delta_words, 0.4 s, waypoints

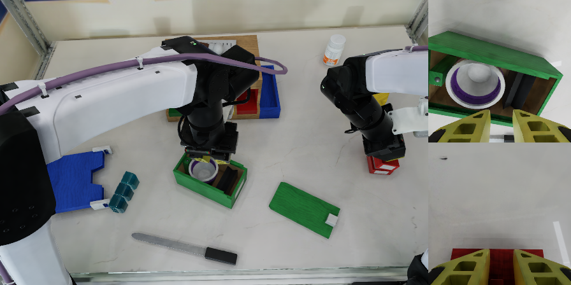R 361 564 336, 66 74 -8, -12 0 -99, 17. L -25 517 294, 5 100 0, 98 -5 -18, 16. Camera 619, -4 84 54, 100 5 0

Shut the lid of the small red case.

R left 10 down 11 away 3 tipleft 1 close 1 L right 0 close 1
